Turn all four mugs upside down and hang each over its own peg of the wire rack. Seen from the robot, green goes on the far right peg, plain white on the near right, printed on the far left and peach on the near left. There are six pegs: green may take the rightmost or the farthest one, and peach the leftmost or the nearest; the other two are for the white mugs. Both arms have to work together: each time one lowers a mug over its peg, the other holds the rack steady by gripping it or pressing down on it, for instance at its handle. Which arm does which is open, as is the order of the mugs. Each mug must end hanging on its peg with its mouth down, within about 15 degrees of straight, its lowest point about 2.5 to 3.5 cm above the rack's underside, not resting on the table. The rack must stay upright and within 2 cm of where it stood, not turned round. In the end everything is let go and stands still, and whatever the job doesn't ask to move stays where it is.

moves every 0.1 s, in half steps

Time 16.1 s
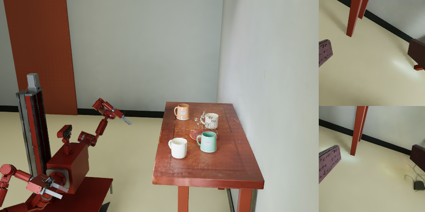C520 R372745580591538486499468405094e283760545 L441745812576564490520462410094e379741867 E500495

R500486500e500486500 L500486500e500486500
R498470500e500472500 L500474498e500470500
R498466500e500466498 L500470498e502464502
R498462502e500462498 L500466498e502460502
R498466502e498462498 L500468498e502460504
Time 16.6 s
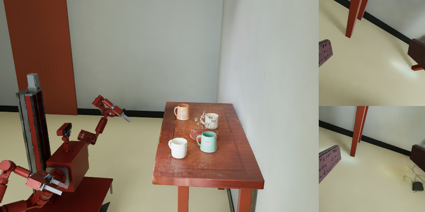C520 R372739580591538486499468405094e284754545 L441738812576564489520462410094e379736867 E500495

R498462500e498462498 L502466498e502456504
R498462500e498462498 L502466498e502458504
R498466502e498462498 L500468498e505458505
R498462502e498460498 L500464498e505456505
R498462500e498462498 L500464498e502458504
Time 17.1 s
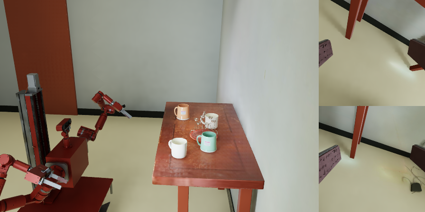C520 R372730580591538486499468405094e283746545 L441729812576564489520461410094e379727867 E500495

R498466500e498462496 L500468498e503458506
R498462500e498460496 L500466498e505456505
R498462500e498460498 L500466498e504458503
R498462502e500462498 L502466498e502460502
R498466502e500462498 L502468498e502460504
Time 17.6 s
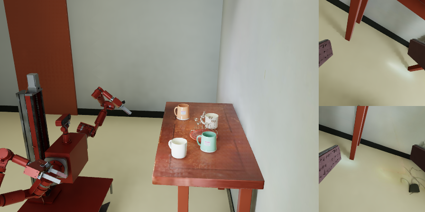C520 R372721580591538486499468405094e283737545 L441721812576564489520462410094e379718867 E500495

R498462500e498460498 L500466498e503456506
R498460500e498462498 L500466498e502458504
R498464502e498462498 L500468498e505458505
R496462502e498460498 L500466498e505456505
R496462500e500462498 L500466498e502458504
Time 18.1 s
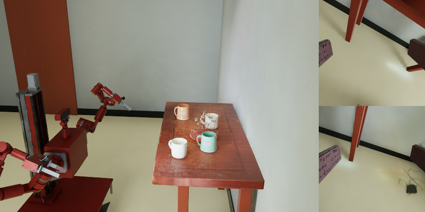C520 R372713580591538486499468405094e283729545 L441713812576564490520462410094e379710867 E500495

R498462500e500464498 L502466498e502460502
R500466502e498464498 L502466498e502460504
R498462502e498460498 L500464498e502456504
R498466500e498462496 L500468498e503458506
R498462500e498460496 L500466498e505456507
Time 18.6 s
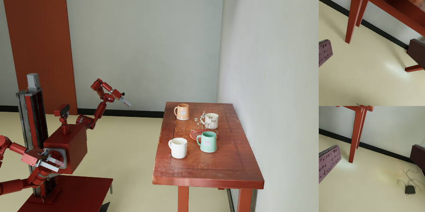C520 R372704580591538486499468405094e283719545 L441703813576564490520462410094e378701867 E500495

R498462500e498460498 L500466498e505456505
R498460502e500460498 L502466498e502458504
R498460502e500462500 L502466498e502460502
R498466500e498464498 L500468498e502460504
R496462500e498462498 L500464498e502458504
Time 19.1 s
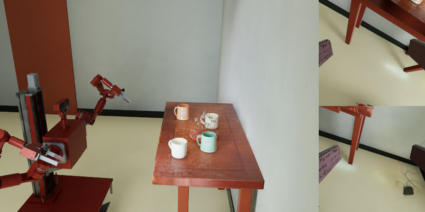C520 R372695580591538486499468405094e283710545 L441695813576564490520462410094e379692867 E500495

R498462500e500462498 L500464498e502460502
R498466502e500464498 L500468498e502460504
R498462502e498460498 L500466498e502458504
R498462500e498462498 L500466498e502460502
R498466500e498464498 L500470498e502460504
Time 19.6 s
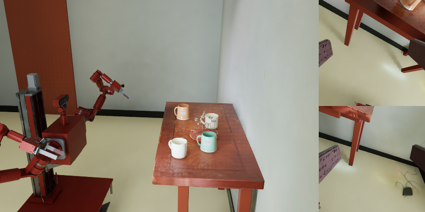C520 R372686580591538486499468405094e283702545 L441686812576564490520462410094e378683867 E500495

R498462500e498460498 L502466498e502456504
R498462502e500462498 L502466498e502458502
R498466502e498462498 L500466498e504458503
R498462500e498460498 L500464498e505456505
R498462500e500462498 L500466498e502458504
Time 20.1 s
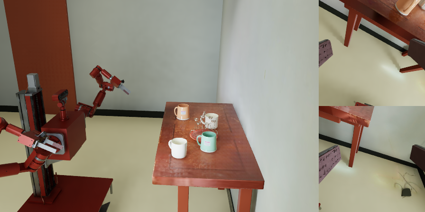C520 R372677580591538486499468405094e283693545 L441677812576564489520461410094e379674867 E500495

R498466502e498462496 L500470498e503458506
R496462500e498460498 L502466498e505456505
R496462500e498462498 L502466498e504458503
R498462502e500462498 L500466498e502460502
R500466502e500462498 L500468498e502458504
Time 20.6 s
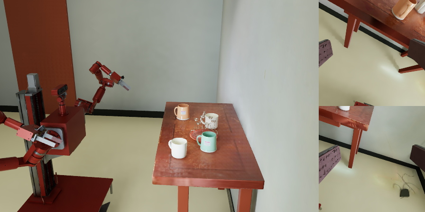C520 R372669580591538486499468405094e283684545 L441668812576564490520462410094e379666867 E500495

R498462500e498460498 L500464498e502456504
R498460500e498462498 L500466498e502458502
R498464502e498462498 L500468498e505458505
R498462502e498460498 L502466498e505456505
R498462500e500462498 L502466498e502458504
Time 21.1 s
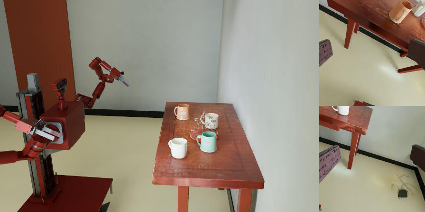C520 R372660580591538486499468405094e283675545 L441660813576564490520462410094e379657867 E500495

R498462500e500464498 L500464498e502460502
R498466500e498464498 L500466498e502460504
R496462502e498460498 L500466498e502458504
R498466502e498462496 L500468498e505458507
R498462500e498458496 L502466498e505454505
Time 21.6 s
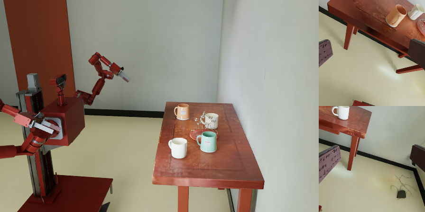C520 R372651580591538486499468405094e283667545 L441651812576564490520462410094e378648867 E500495

R498462500e498460498 L500466498e503456506
R498462502e500462498 L500466498e502458502
R498478502e498474496 L500480498e503470506
R498488500e498486498 L500490498e503482506
R498496500e498496498 Le505490505
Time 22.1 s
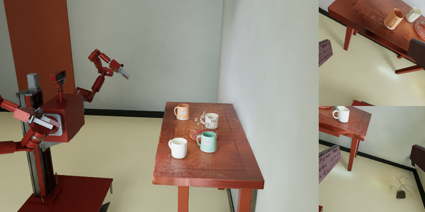C520 R372646580591538486499468405094e284661545 L441645812576564490520462410094e378642867 E500495

Re498496498 Le505492505
Re498496496 Le505492505
Re498496496 Le505492505
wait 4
R500486500e500486500 L500486498e500484500
R500472500e500472500 L502472500e500470500
R500466500e500464498 L500466500e502464502
R500462500e500460498 L500462500e502460502
R500466500e498462498 L500464500e503460506
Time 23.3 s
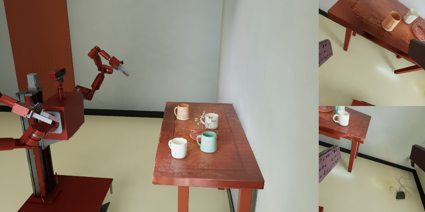C520 R372639580591538486499468405094e284655545 L441638812576564490520462410094e378636866 E500495

R500464500e498460498 L500464500e503458506
R500464500e498462498 L500464500e502460504
R500468500e498462496 L500466500e503460506
R500462500e498460496 L500464500e503458506
R500462500e498460498 L500462500e502458504
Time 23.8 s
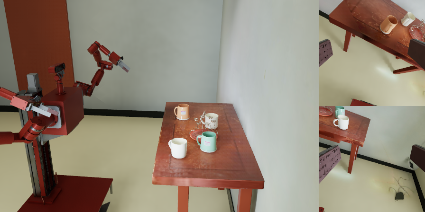C520 R372630580591538486499469405094e284646546 L441630812576564490520462410094e378628866 E500495

R500466500e498462496 L500464500e503458506
R500462500e498460496 L500464500e503456508
R500464500e498460498 L500464500e503458506
R500464500e498462498 L500462500e502460504
R500466500e498462498 L500464498e505460505
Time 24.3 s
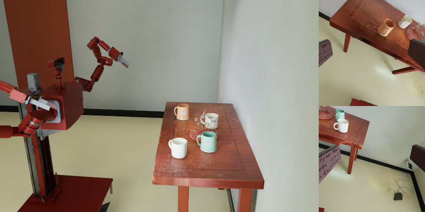C520 R371621580591538486499468405094e284638545 L441621812576564490520462410094e378619866 E500495

R500462502e498458498 L500464500e503458506
R500462500e500460498 L500464500e502460504
R500468500e498462496 L500466500e503460506
R500464500e498460498 L500464500e503458506
R500462500e498460498 L500462500e502458504
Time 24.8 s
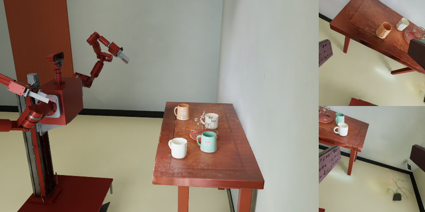C520 R372612580591538486499469405094e284629546 L441612812576564490520462410094e378610866 E500495

R500466500e498460496 L500464500e503458506
R500462500e498458496 L500464500e503456508
R500462500e498460498 L500464500e503458506
R500462500e498460498 L500462500e502460504
R500466500e498462498 L500464500e505460505
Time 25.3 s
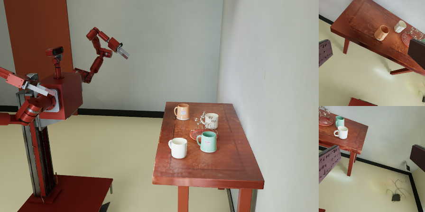C520 R371604580591538486499468405094e284620546 L441603812576564490520462410094e378601866 E500495

R500464500e498460498 L500464500e503458506
R500464500e500460498 L500464500e502460504
R500466502e498462496 L500464498e503460506
R500468500e498464498 L500470500e503462506
R500486500e498480496 L500486500e505478509
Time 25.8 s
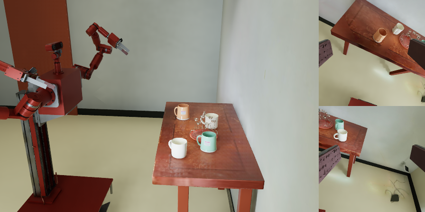C520 R371596580591538486499468405094e284612546 L441596812576564490520462410094e378594866 E500496

R500492500e498488496 L500494500e505486507
Re498496496 Le503492506
Re498496498 Le503492506
Re498496496 Le503492506
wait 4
E500735
E500735
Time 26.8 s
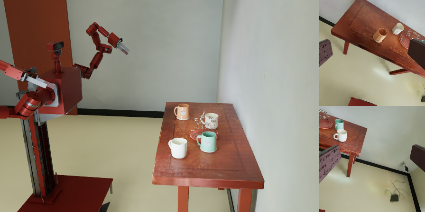C520 R371595580591538486499468405094e284612546 L441595812576564490520462410094e378593866 E500508

E500691
E500621
E500549
E500510
hold
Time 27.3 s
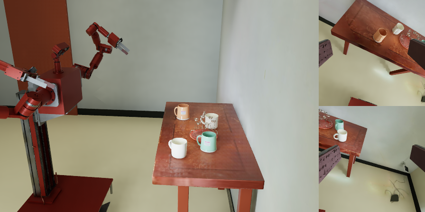C520 R372595580591538486499468405094e284612546 L441595812576564490520462410094e379593866 E500542

hold
B505500501
B510501501
B515502501
B518502500
B518503500
B518503500
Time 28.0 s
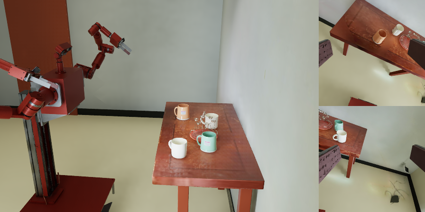C520 R376595579591538486499468405094e289612545 L446595812576564490520462410094e383593866 E500542

B518503500
B518503500
B518503500
B518503500
B518503500
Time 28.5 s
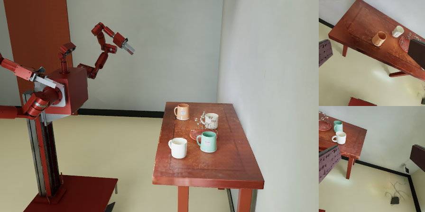C520 R382595579591538486499468405094e295612545 L452595812576564490520462410094e389593865 E500542

B518503500
B518503500
B518503500
B519503500
B519503500
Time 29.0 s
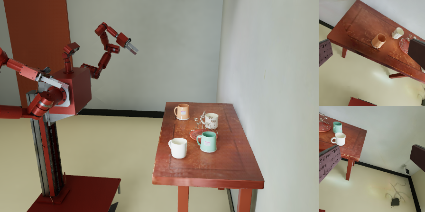C520 R389595579591538486499468405094e301612545 L458595812576564490520462410094e395593865 E500542

B519503500
B518503500
B518503500
B518503500
B518503500
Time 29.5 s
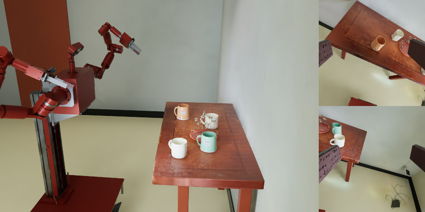C520 R395595579591538486499468405094e307612545 L464595812576564490520462410094e402593865 E500542

B518503500
B518503500
B518503500
B518503500
B518503500
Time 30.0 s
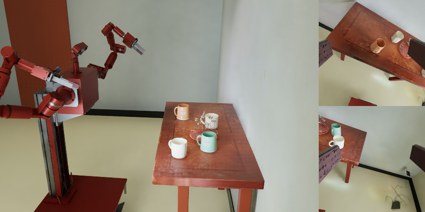C520 R401595579591538486499468405094e313612545 L470595812576564490520462410094e408593865 E500542

B518503500
B518503500
B519503500
B519503500
B519503500
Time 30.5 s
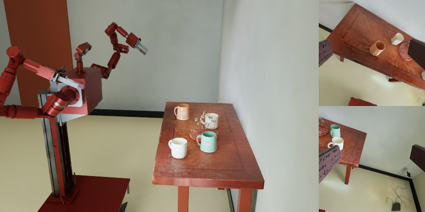C520 R407595579591538486499468405094e320612545 L477595812576564490520462410094e414593865 E500542

B518503500
B518503500
B518503500
B518503500
B518503500
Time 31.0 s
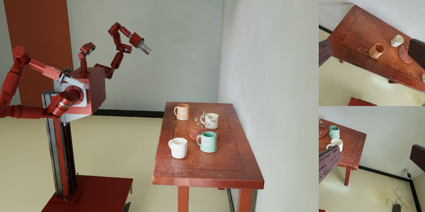C520 R414595579591538486499468405094e326612545 L483595812576564490520462410094e420593865 E500542

B518503500
B518503500
B518503500
B519503500
B519503500
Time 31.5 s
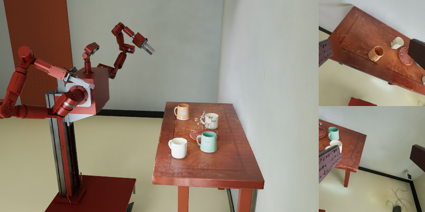C520 R420595579591538486499468405094e332612545 L489595811576564490520462410094e427593865 E500542

B519503500
B518503500
B518503500
B518503500
B518503500
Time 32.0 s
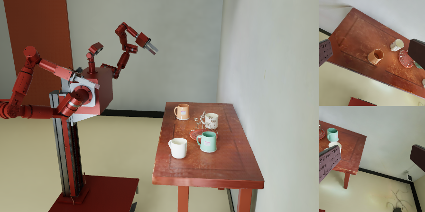C520 R426595579591538486499468405094e338612545 L496595811576564490520462410094e433593865 E500542

B518503500
B518503500
B518503500
B518503500
B518503500
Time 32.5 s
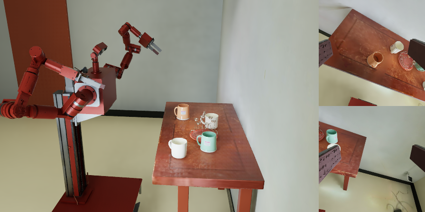C520 R432595579591538486499468405094e345612545 L502595811576564490520462410094e439593865 E500542

B518503500
B519503500
B519503500
B519503500
B518503500
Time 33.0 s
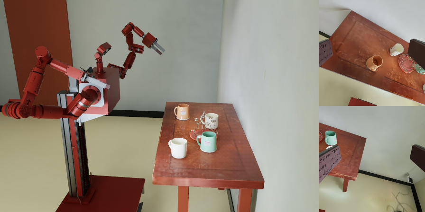C520 R439595579591538486499468405094e351612545 L508595811576564490520462410094e445593865 E500542

B518503500
B518503500
B518503500
B518503500
B518503500
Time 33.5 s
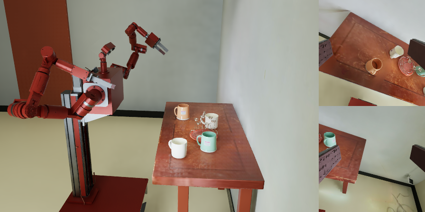C520 R445595579591538486499468405094e357612545 L514595811576564490520462410094e452593865 E500542

B518503500
B518504500
B518504500
B519503500
B519503500
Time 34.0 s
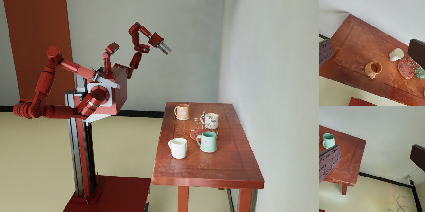C520 R451595579591538486499468405094e363612545 L520595811576564490520462410094e458593865 E500542

B519503500
B518503500
B518503500
B518503500
B518503500
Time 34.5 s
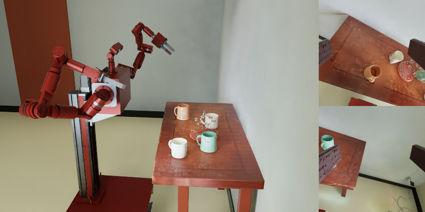C520 R457595579591538486499468405094e370612545 L527595811576564490520462410094e464593865 E500542

B518503500
B518503500
B518503500
B518503500
B518503499
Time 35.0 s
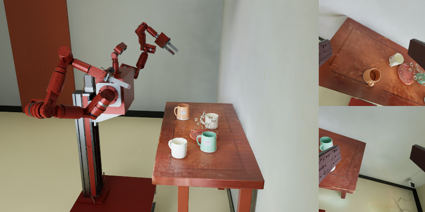C520 R464595579591538486499468405094e376612545 L533595811576564490520462410094e470593865 E500542

B518503499
B518503500
B519503500
B519503500
B519503500
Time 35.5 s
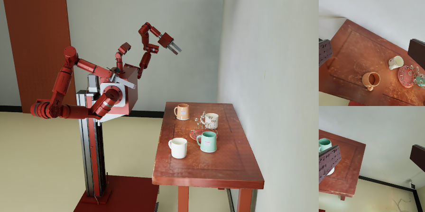C520 R470595579591538486499468405094e382612545 L539595811576564490520462410094e476593865 E500542

B513503500
B508502500
hold
hold
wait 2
R512514513484492514500 L507514477509518507500
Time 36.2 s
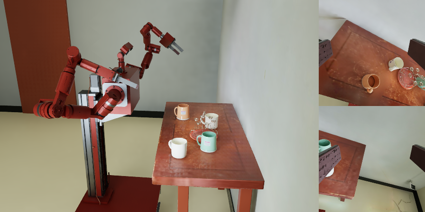C520 R473596579591539486501466406094e385609545 L542596810575565489518464409094e480593864 E500542

R523528523467486528500 L514530454518536514500
R546556543451474540500 L527552422522552517500
R566580562438462552500 L535570397525564519500
R571586570440456550500 L535574391520568516495
R569588570443454545500 L534574389516570512495
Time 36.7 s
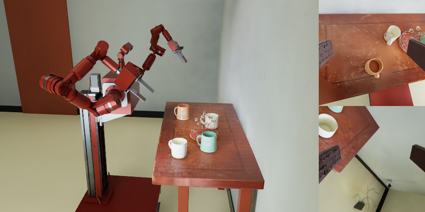C520 R488614593574566486547435440094e395585554 L550611787553578468468483407091e491594859 E500542

R569590570449450541492 L537578391511568509490
R571590572448448537492 L536578389509568505491
R571590572452446532490e618404572 L536576387502570502488
R571590570453444530492 L536576387498568500491
R571588570455444528490 L536578389493566495488
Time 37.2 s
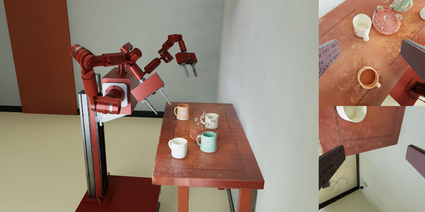C520 R507638612558580485581442505080e425561571 L560631757524580445417487445072e509602847 E500542

R569586570457444524492 L533576389489566491490
R569592570458444519490 L535578391485562492488
R571590570460442515492 L534576387483560490491
R571590570459442513490 L532578387478556487488
R569590570459444511492 L528578388476552485490
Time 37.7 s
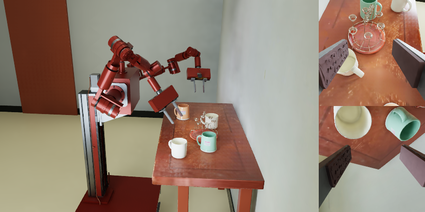C520 R526661631555582483568468566064e461559594 L570651727497568427400496501052e526619827 E500542

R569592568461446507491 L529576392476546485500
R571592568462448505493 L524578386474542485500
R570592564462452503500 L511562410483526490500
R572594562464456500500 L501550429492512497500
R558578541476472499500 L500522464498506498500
